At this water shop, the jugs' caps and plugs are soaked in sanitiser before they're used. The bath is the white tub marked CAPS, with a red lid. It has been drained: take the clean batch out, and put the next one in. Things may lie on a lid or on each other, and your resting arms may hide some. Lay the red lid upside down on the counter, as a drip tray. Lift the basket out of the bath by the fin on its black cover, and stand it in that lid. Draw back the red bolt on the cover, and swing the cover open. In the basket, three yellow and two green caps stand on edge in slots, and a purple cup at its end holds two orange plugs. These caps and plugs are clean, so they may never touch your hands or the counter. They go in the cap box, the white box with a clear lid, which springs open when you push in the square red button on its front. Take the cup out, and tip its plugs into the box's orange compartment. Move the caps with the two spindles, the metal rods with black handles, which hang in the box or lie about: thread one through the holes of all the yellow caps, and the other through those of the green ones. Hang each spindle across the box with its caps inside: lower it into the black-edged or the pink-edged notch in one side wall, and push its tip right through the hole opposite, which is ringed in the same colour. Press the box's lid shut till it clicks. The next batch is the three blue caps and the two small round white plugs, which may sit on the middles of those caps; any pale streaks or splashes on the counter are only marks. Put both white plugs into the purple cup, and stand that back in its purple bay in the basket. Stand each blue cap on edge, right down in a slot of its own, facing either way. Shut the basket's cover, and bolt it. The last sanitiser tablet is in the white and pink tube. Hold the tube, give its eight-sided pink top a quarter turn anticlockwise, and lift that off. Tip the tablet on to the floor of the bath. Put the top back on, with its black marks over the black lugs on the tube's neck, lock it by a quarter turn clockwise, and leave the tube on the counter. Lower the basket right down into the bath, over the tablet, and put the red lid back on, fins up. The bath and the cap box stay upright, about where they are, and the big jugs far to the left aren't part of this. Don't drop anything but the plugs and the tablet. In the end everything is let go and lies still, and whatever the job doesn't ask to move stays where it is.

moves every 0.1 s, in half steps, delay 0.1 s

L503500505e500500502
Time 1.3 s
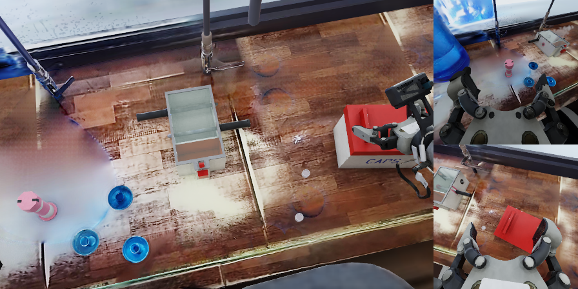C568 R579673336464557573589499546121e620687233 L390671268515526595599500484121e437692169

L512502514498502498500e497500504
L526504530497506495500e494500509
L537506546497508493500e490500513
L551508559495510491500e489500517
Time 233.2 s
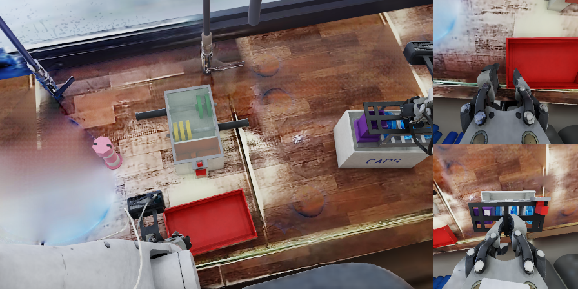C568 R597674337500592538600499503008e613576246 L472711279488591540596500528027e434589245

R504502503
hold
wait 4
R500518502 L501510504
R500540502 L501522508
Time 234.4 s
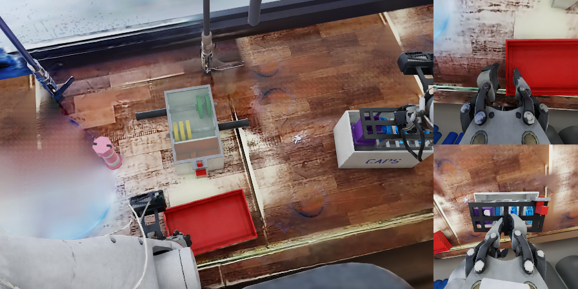C568 R597685338501592539600498502008e614580252 L472717281488591540596500528027e435593248

R497554493 L499506504502500500473
R497554493 L499502504502500500473
R497554495 L500502502500500500485
R497554495
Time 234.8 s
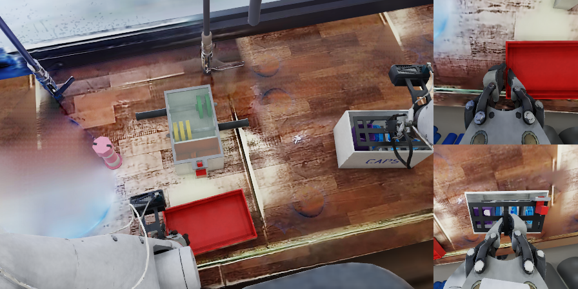C568 R597695337501592539600498502008e615584256 L472717281488591540596500528003e436594248

R499538496
R498520498
R498506500500500500519
R498504500500500500519
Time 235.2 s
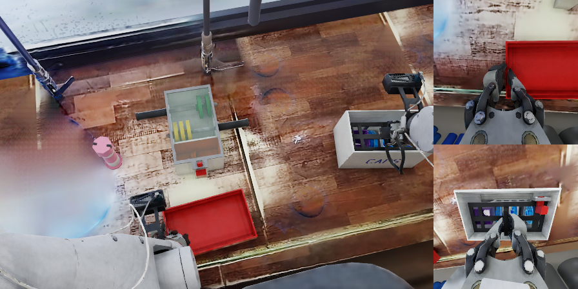C568 R597700337501592539600498502017e615587259 L472717281488591540596500528003e436594248

R498502498500500500515
R499504496
R499504496
R499504496
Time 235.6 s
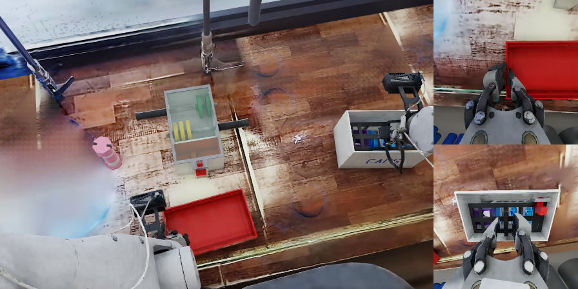C568 R597700338501592540600498502026e615587259 L472717281488591540596500528003e436594248

R499502496
R499502496
R499504494
R499490494
R499476496
R499480496
R499484494
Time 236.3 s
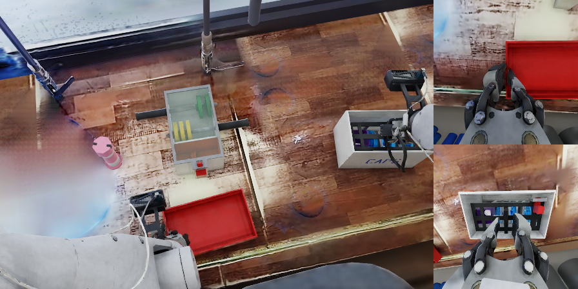C568 R597696338501592540600498502026e615585257 L472717281488591540596500528003e436594248

R499484492
R499482494
R499486494
R499490494
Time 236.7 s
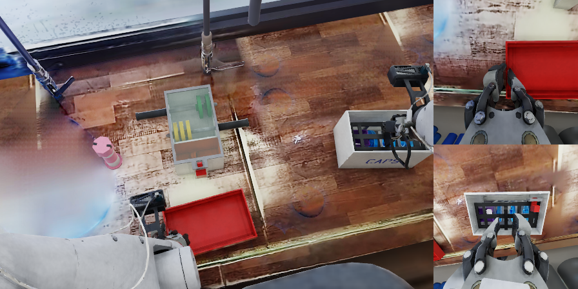C568 R597693338501592540600498502026e615584256 L472717281488591540596500528003e436594248

R497492491
R497492493
R499492494
R499492494e507500493
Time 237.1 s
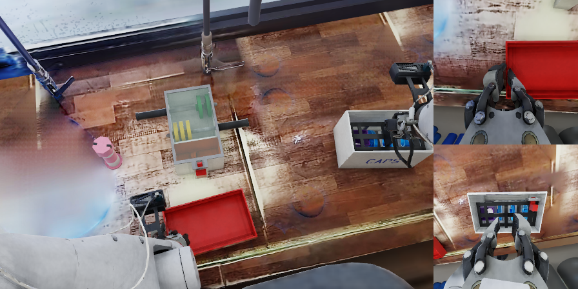C568 R597691338501592540600498502026e615583255 L472717281488591540596500528003e436594248

R499496494
R497500495
R497504493
R499504494
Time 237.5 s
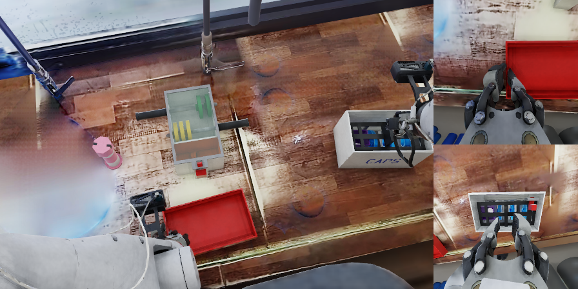C568 R597690338501592540600498502026e616583254 L472717281488591540596500528003e436594248

R499504494
R499504494
R499504494
R499504494
R499502494
R499502496
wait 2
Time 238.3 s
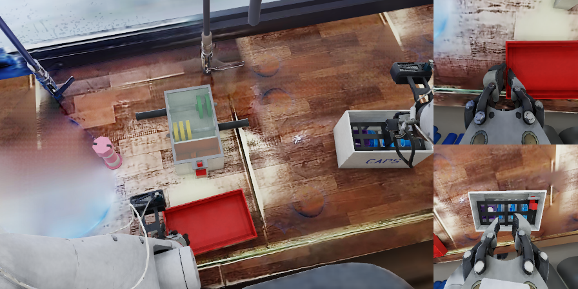C568 R596690337499592538600500502027e618584253 L472717281488591540596501528003e435591247

R471494491496498515510 L500476502
R442488483493496533510 L500452502
R428482484496496540506 L508430511505502493498
R430482485496496540500 L514424516506502487498
R426482482496496540500 L520440527510500475498
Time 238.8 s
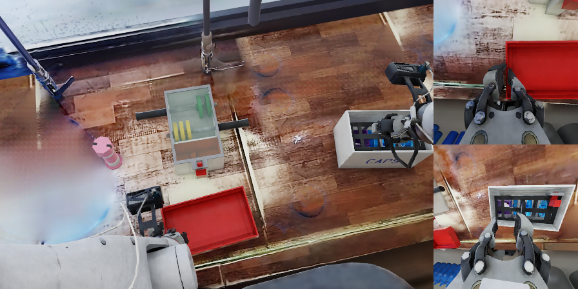C568 R584688334477591534597523505035e622586251 L473707281492591540596497527003e431587242

R428482482496496540500 L527458537512500465498
R426482482494496540500 L525470536510500463498
R428484481494496540500 L521472536510500463498
R428484481493496541500e535546497 L522470538512498461498
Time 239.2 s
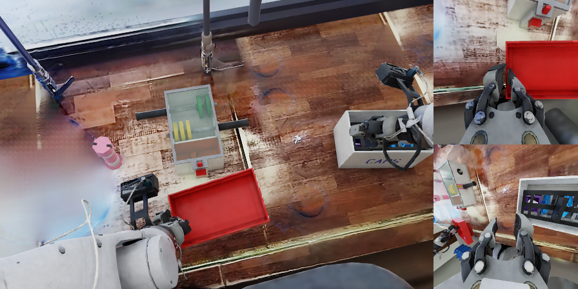C568 R568684330449580530585552506035e629593250 L480699288519586547591467524003e419587233

R428486479493496541500 L520470538512498461498
R428484481494496540500 L523474536510500461498
R428484479494496540500 L520474538510500461498
R428484479494494540500 L520474538510498463498
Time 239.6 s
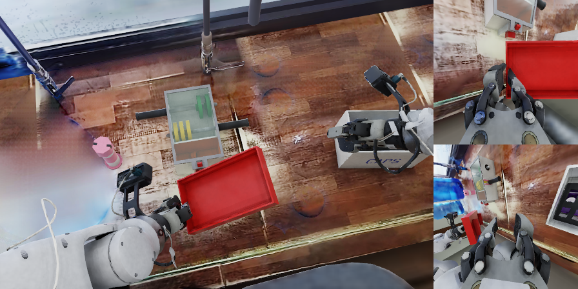C568 R555681326429566526569572506035e634601250 L485694294540576552580444521003e411592229

R430486479494496540500 L521474536510498463498
R432488479492496539500 L523472536510500461498
R432488479492496539500 L522472538510500461498
R432488481492496539500 L520472538510498461498
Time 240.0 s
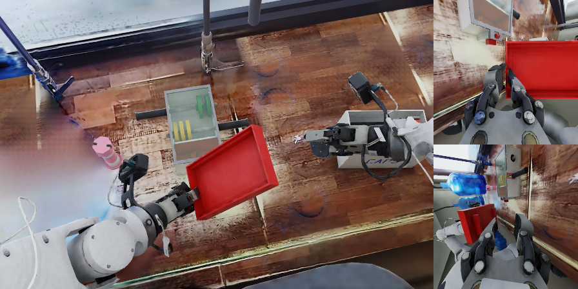C568 R539676322411541519543590505035e634609255 L491688302560556557559421516003e405601228

R432488483494496540500 L523472536510498461498
R434490483494496538500 L523472536510500463498
R434492481492496535500 L523472536512500463498
R432492481492496537500 L522472538512500461498e495558517
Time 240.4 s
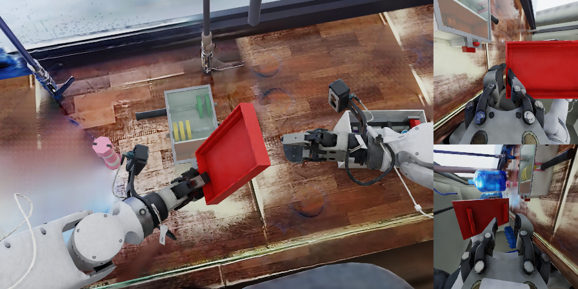C568 R527672319403518516519598503035e632614261 L496682307572536560538408510003e404609230

R432492479492496537500 L525476536510500461498e501560520
R457502487493498519500 L513486522505500479498
R463504490494498513500 L511488518505500481498
R458494495497498518500e480532525 L515480523506500475498
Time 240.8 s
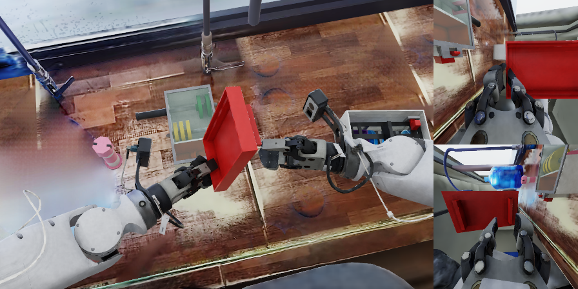C568 R518670316401500514500600499035e626620268 L499678312577518561519402504003e404617233

R455496493497498518500e480538525 L514484525506500477498
R474500498498500510500 L510490516504500488498
R480502501 L503494507
R479498505 L499496504
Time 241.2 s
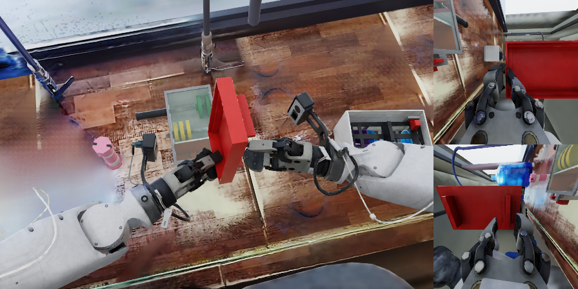C568 R512670315401493512493600498035e624624272 L501677315579509561509400502003e405621235

R477496504e495516507 L499496504
R479498505e497520504 L499494504
R487500506 L499494504
R489500504 L500494502
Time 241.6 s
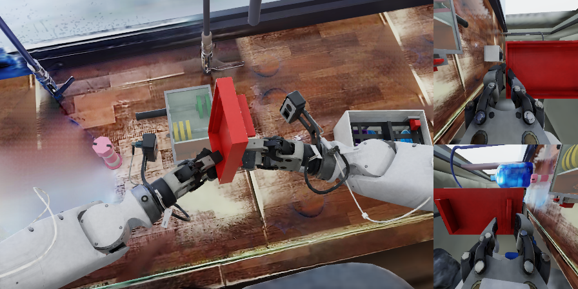C568 R507669315401493512492600498035e622626273 L501677315579509561509400503003e405621235

R487500504 L500494502
R485500504 L499494504
R487500504e497514504 L499494504
R491500503e502514500 L499494504
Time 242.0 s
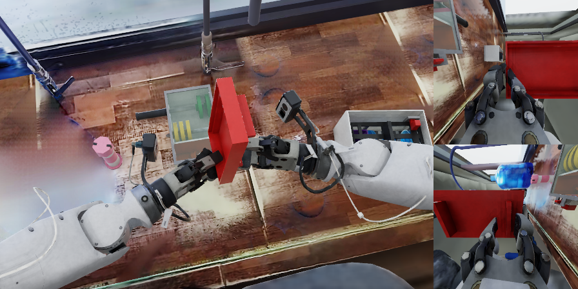C568 R505669315401493512493600498035e621627274 L501677315579509561509400503003e405621235

R499498504 L499494504
R501500504 L499494504
L500496502
hold
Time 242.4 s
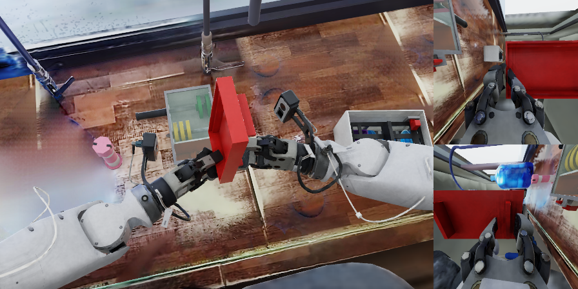C568 R505669315401493512492600498035e622628274 L501676315579508561509400502003e405621235

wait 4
R504504503498500502500
R508506503
R504504499498500502464
R502500498500500502464
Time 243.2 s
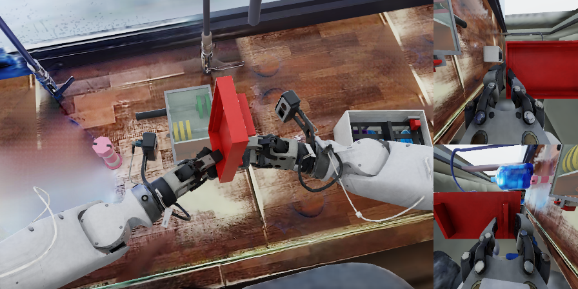C568 R506670316401492513492600497015e622628274 L501676315579508561509400502003e405621235

R500498498500500500477
R500500498500500500492
R500500498500498500492
R500500498500498500492
L500502502500500500526
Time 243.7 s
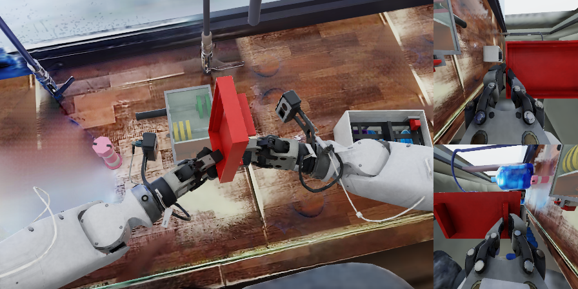C568 R506670316401492513492600497008e622628273 L502676315579508561509400502005e405621235

L498502502500500500526
L498502500500500500520
hold
L500504500
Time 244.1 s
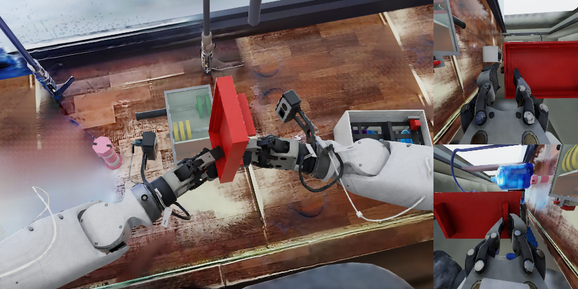C568 R506670316401492513492600497008e622628273 L501676315579507561508400501028e405621235

L500506500
L500506498
L491504491
L482502485
R527502506502502488492 L462502470
R557504513502502476492e547482459 L450500460
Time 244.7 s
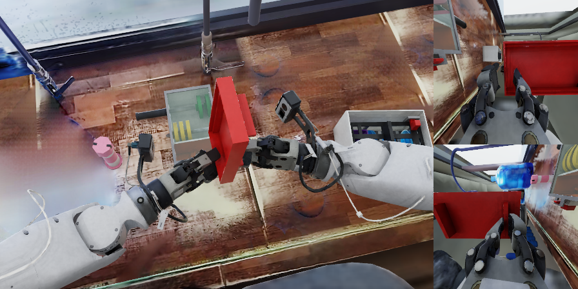C568 R507671316401496512495600497008e624627271 L498675312579507561508400501028e402620231

R573496522504504472492e555478448 L442492458498500502540
R573492524504504474492 L441482460498500502540
R546490513503502484492 L462488474500498502540
R541492513504502486492 L463478478500498500540
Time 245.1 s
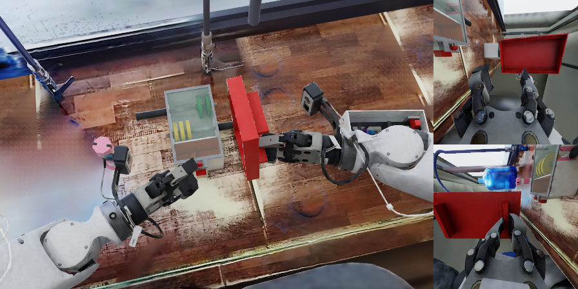C568 R520671319402513514513599498008e632624264 L488672305579507561508400501071e396618220

R545500509503500482492 L457466475498500500540
R548498514503502482492 L451462480498500500535
R558496517503504478492 L447476475500500500520
R568498519504504474492 L440488470500498502508
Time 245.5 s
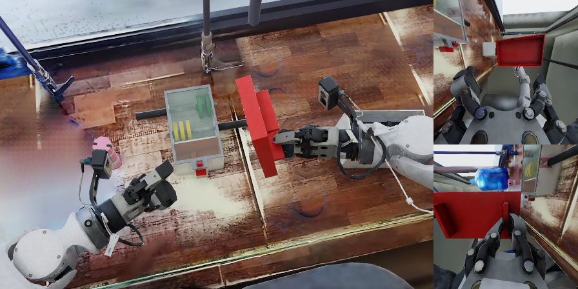C568 R531673321406530514531595499008e637622257 L477665300579507561508400501119e391617205

R573494522504504472492 L434498467
R573494522504502472492 L436494468
R573494524506502473492 L436492470
R575496524506504473492 L436488470
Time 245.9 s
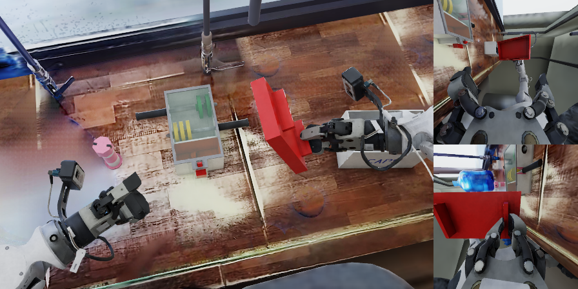C568 R544674324413547515548588501008e640621252 L467663294579508561509400501120e389620193

R575496522504504472492 L460494484
R573496522504504472492 L482500497
R572496521504504472492 L498504500
R572496521504502472492 L498506500
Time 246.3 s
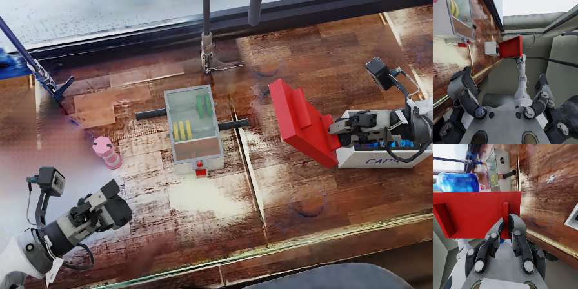C568 R561675328427566518567574502008e642621248 L462662292579507562508400501120e389622186

R573498522504502472492 L498506500
R573498522504504472492 L500506498
R574498520505504470492 L500506498
R572498519505502470492 L500506498
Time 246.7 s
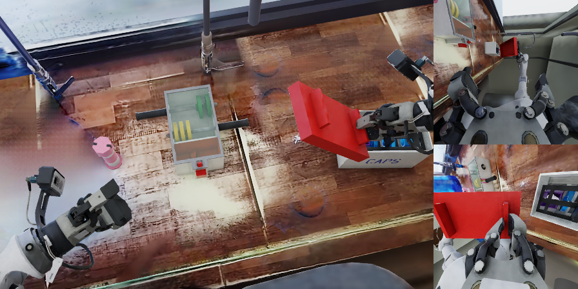C568 R576675331443579520581558503008e642619247 L462662292578507562509400501120e389622186

R572498519503502470492 L500506498
R574500520503502470492 L500506498
R574500520505502470492 L500504500
R574500520505504470492
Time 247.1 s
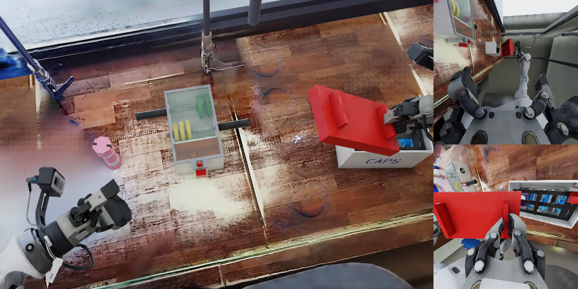C568 R589676334459588522591542504008e642616247 L462662292578508562509400501120e389622186

R572498519502504472492
R572498519503502470492
R574500520503502470492
R568500517502502472492
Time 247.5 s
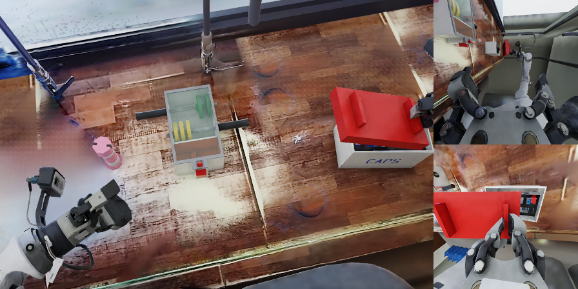C568 R605676338481595524598519503008e640612248 L462662292578508561509400501120e389622186

R545500511503502482492
R533508507502500486492
R533514507502500486492e493484503
R531516509502502488492e491484503
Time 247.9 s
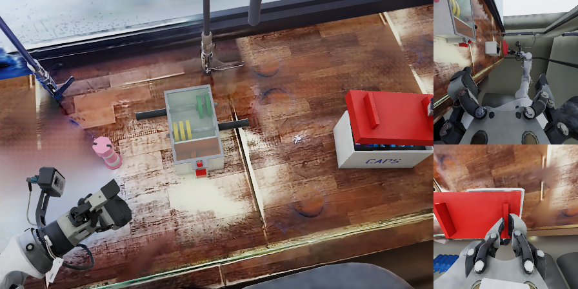C568 R612679339491596525600509503008e639610248 L462662292578508561509400502120e389622186

R519516507501502492492
R509518506
R506520503
R506516503
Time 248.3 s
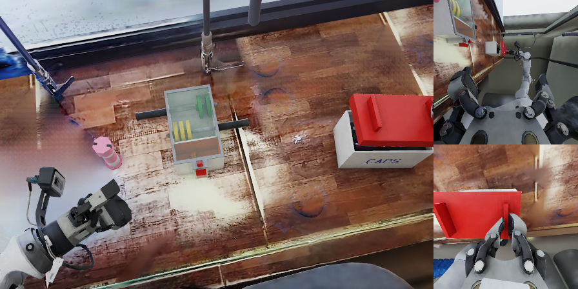C568 R614682340493597525600507502008e638609249 L462662292578508561509400502120e389622186

R506514503502500498492
R506514503
R502514502
R502514502
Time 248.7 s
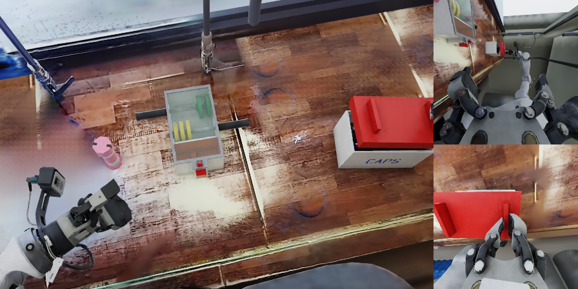C568 R615684340494596526600506503008e639610249 L462662292578508561509400502120e389622186

R502510502500500498492
R502506502
R502502502
hold
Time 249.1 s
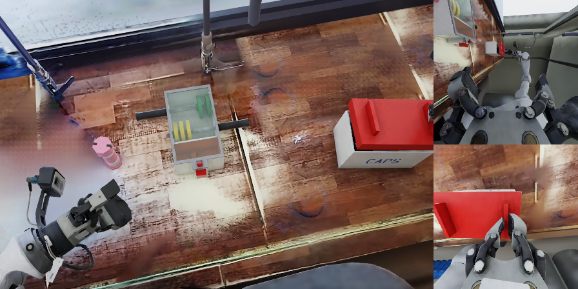C568 R615685340494597525600505503008e638610249 L462662292578508561509400502120e389622186

hold
hold
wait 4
R500506502
R499514504
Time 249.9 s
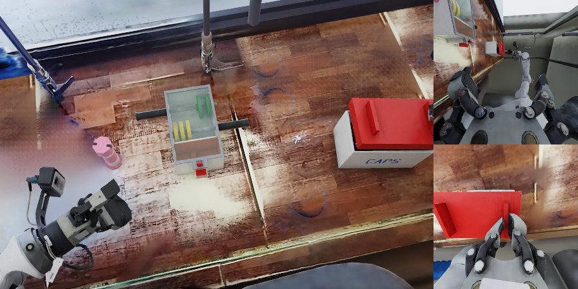C568 R615686341494596526600505503008e638610250 L462662292578508561509400502120e389622186

R500518502
R500518500
R493510495
R489504490
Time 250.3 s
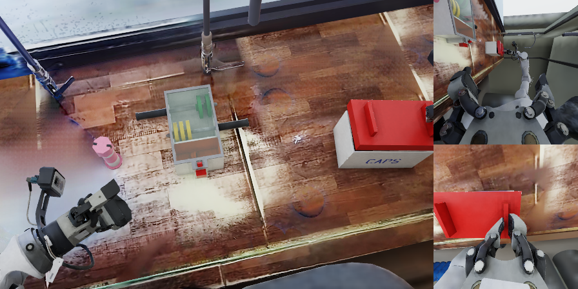C568 R614689340495596526600505502008e639611250 L462662292578508561509400502120e389622186

R491500491
R497502495502500498492
R497504495504500499492
R497506495507500497492
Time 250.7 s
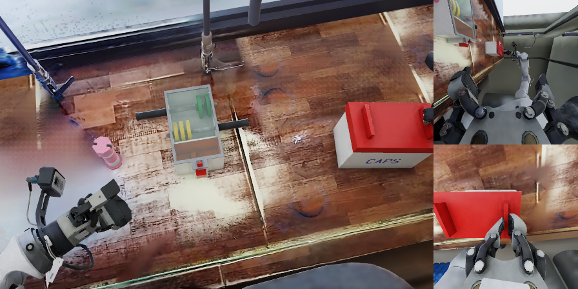C568 R614689340496596528600503502008e640612248 L462662292578508561509400502120e389622186

R497508495507500497492
R496510497507500497492
R498510498505500497492
R500508500505500497492
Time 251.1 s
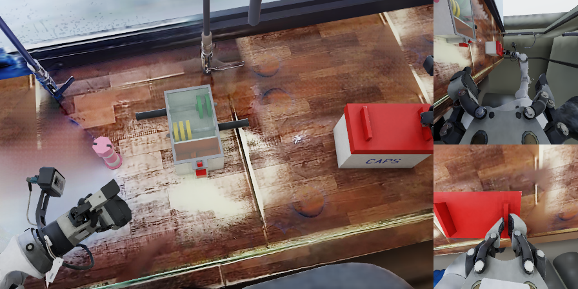C568 R614690339499594533600500502008e641613247 L462662292578508561509400502120e389622186

R500506500
hold
hold
hold
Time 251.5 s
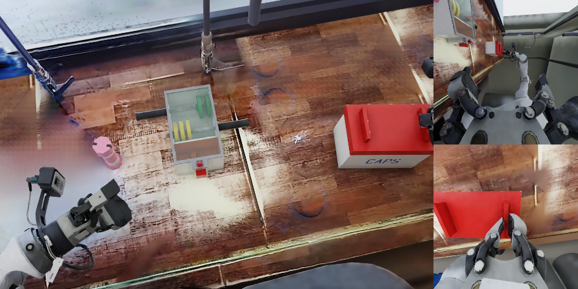C568 R614691339499594534600500502008e641614246 L462662292578508561509400502120e389622186

hold
R500502500500500500532
R500502500500500500532
R500502498500500500525
R500502498500500500507
hold
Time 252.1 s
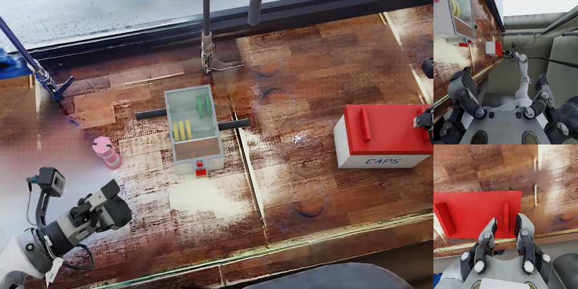C568 R614691339499594534600500502039e641614246 L462662292578508561509400502120e389622186

hold
hold
R500482498500500500540
R501466496500500500540
R502438490500500500540
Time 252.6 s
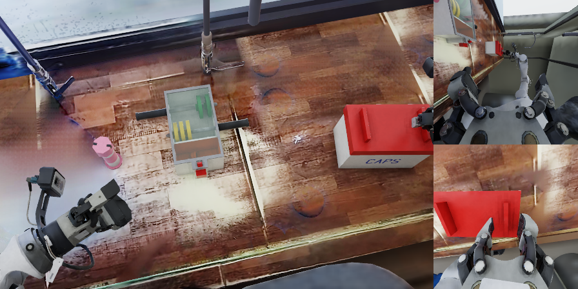C568 R614688339499594534600500502071e642613245 L462662292578508561509400502120e389622186

R505420483500500500540
R503406480502500500538
R503402480502500500523
R502438488502500500508
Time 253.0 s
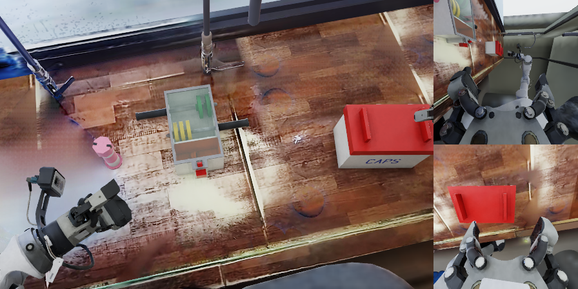C568 R615670335500594534600500502119e643612241 L462662292578508561509400502120e389622186

R500474498
hold
hold
hold
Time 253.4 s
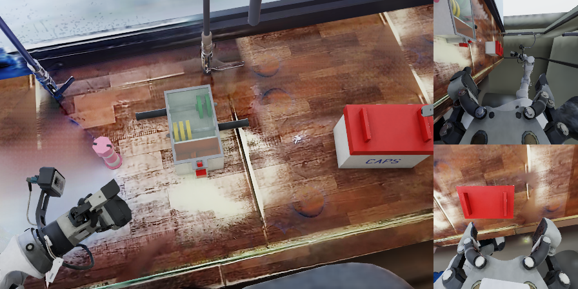C568 R615668335500594535600499502119e643611240 L462662292578508561509400502120e389622186

hold
hold
hold
hold
hold
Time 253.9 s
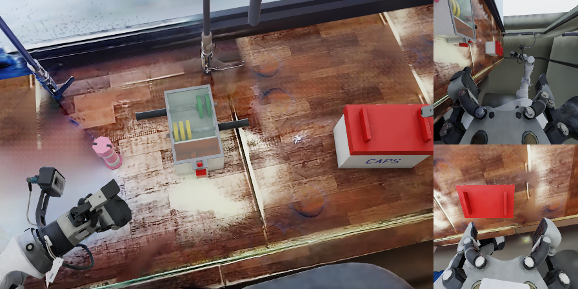C568 R615669335500594534600499502119e643611240 L462662292578508561509400502120e389622186

hold
hold
hold
hold
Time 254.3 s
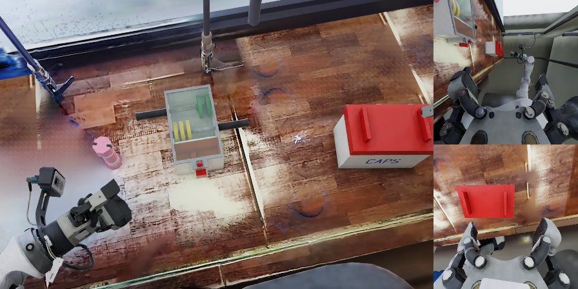C568 R615669335500594534600499502119e643611240 L462662292578508561509400502120e389622186

hold
hold
hold
hold
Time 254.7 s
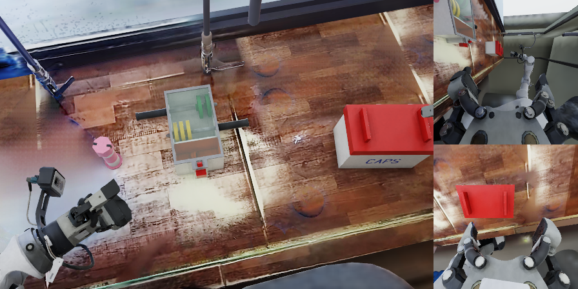C568 R615668335500594534600499502119e643611240 L462662292578508561509400502120e389622186

done
